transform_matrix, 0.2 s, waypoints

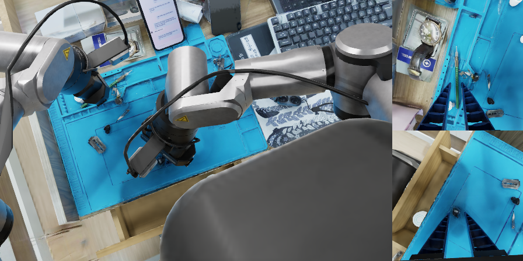R 264 44 29, -18 33 -93, 88 47 0, 30. L 462 111 32, 6 -21 -98, -97 -25 -1, 21. Camera 140 16 884, 17 -7 -98, -40 -92 0
right matrix: -0.437 0.882 -0.175 0.264 0.818 0.471 0.330 0.044 0.374 0.001 -0.927 0.029; gripper: 0.030
left matrix: 0.247 -0.967 0.061 0.462 -0.944 -0.255 -0.209 0.111 0.217 -0.006 -0.976 0.032; gripper: 0.021

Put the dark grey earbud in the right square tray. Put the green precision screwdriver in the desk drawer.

right matrix: -0.434 0.883 -0.179 0.261 0.819 0.469 0.329 0.047 0.375 -0.004 -0.927 0.016; gripper: 0.025
left matrix: 0.251 -0.966 0.057 0.462 -0.944 -0.257 -0.207 0.110 0.214 -0.002 -0.977 0.018; gripper: 0.017
